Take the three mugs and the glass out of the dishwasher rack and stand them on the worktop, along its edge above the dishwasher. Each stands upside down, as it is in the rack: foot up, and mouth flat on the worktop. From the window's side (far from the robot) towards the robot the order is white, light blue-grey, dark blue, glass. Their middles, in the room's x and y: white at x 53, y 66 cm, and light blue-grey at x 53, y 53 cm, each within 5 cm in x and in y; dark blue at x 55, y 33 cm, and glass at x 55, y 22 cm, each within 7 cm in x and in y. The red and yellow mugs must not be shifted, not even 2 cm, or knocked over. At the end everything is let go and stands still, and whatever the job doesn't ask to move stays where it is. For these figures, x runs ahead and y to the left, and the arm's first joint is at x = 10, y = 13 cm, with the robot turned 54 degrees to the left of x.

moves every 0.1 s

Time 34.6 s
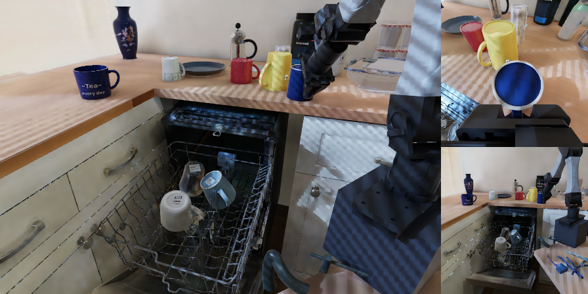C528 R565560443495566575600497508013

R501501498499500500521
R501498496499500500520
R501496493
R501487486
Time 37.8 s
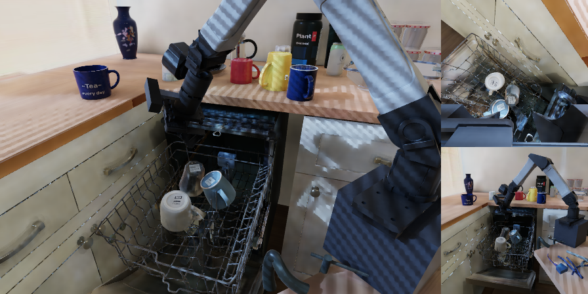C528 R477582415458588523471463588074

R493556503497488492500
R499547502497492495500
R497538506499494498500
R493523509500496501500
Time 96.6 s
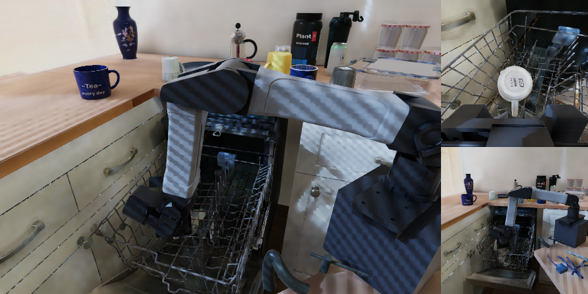C528 R470635385491558581599498512038

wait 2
R500501500
R498501500500501501493
R496502500501502501493
R494502500501502502494
R491502501502503504500
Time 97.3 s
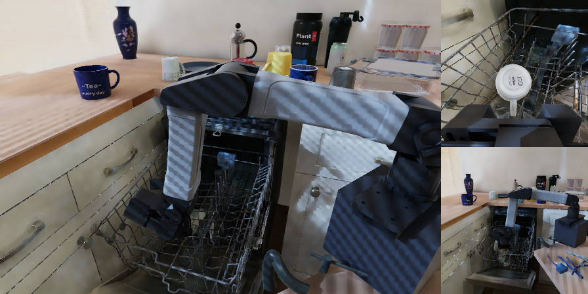C528 R471637385492557581599498511028

R490502502502503505500
R490502502503503505500
R491503502503503505500
R490503502503503506500
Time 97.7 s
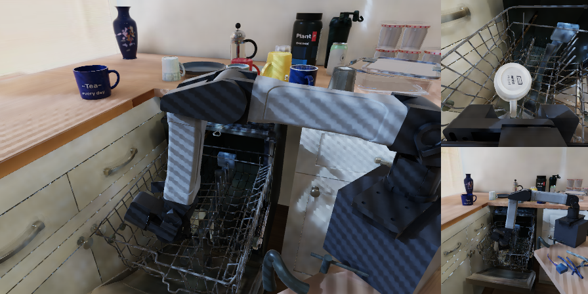C528 R470639385493556583600499509027

R489503502503503507500
R490504503502503507500
R490505505502503506500
R491506507502502506500
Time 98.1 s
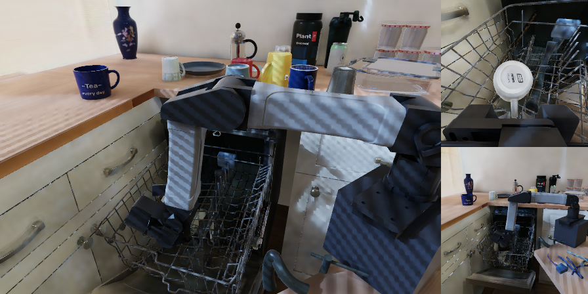C528 R470641386492555583600501508027

R491506510502502505500
R490505513502502505500
R489505514502502504500
R488503516501502504500
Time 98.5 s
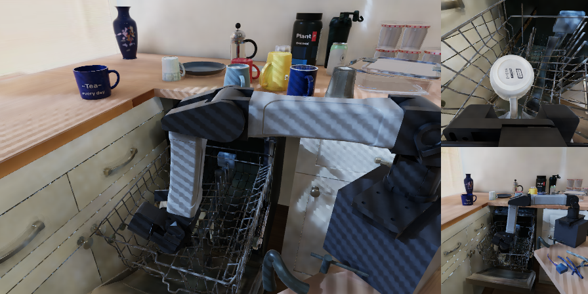C528 R470645386492554584600503508027

R487500516501501504500
R488498514501501503500
R488497511501500503500
R489496508501500503500
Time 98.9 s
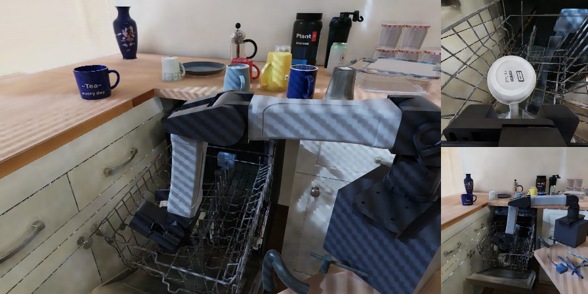C528 R469647389492554584600503507027

R489495507501500503500
R489495507501501504500
R489495507500501504500
R490495507500501504500
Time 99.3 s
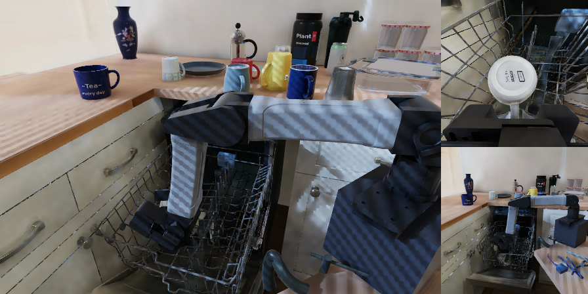C528 R469647389492553584600503508027

R491495506500501503500
R493496504
R495498501
R497499499
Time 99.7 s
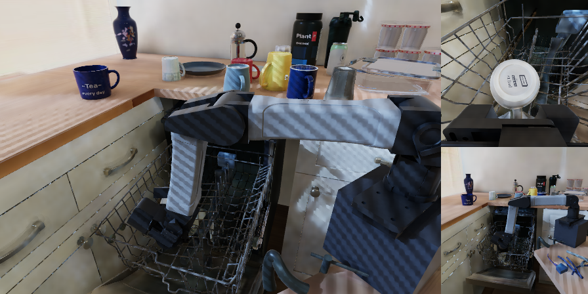C528 R468646391492553585600505507027

R497499499
R497499500
R497499500
R497499500
R497499499500500501472
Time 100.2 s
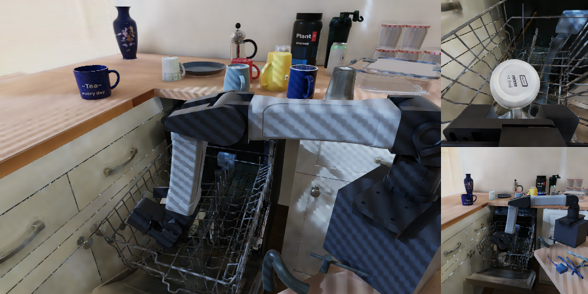C528 R467646391492553584600504507021

R497499499500500501472
R498499499500500501485
R500500501500500501487
R499498503500500501488
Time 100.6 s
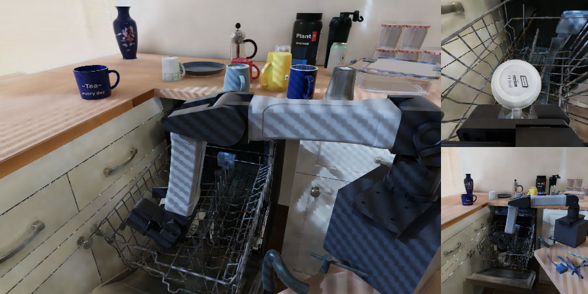C528 R467646390492553585600505507013

R497496504501500502488
R494492507502501503490
R491488511504501504490
R489481512505502505490
R487474513505502506490
R487466511505502506490
R487457508505502506490
R487449507505502505490
R483442506506502506490
